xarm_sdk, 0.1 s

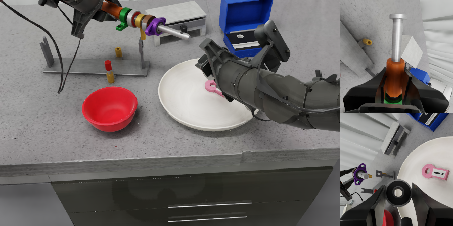R 336 -125 109, 85 34 -40, -14 -59 -80, 41. L 500 69 147, 56 -43 -71, 56 -43 71, 24. Camera -133 -34 480, 69 -1 -72, -4 -100 -2
right.set_servo_cartesian([335.9, -124.7, 108.7, -116.4, -27.2, -55.7])
right.set_gripper_position(353)
left.set_servo_cartesian([500.2, 68.9, 146.7, 135.0, 0.2, 52.4])
left.set_gripper_position(203)

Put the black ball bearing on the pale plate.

right.set_servo_cartesian([345.1, -122.8, 94.3, -123.7, -35.0, -46.8])
right.set_gripper_position(0)
left.set_servo_cartesian([501.1, 70.6, 145.0, 135.1, 0.1, 52.5])
left.set_gripper_position(0)
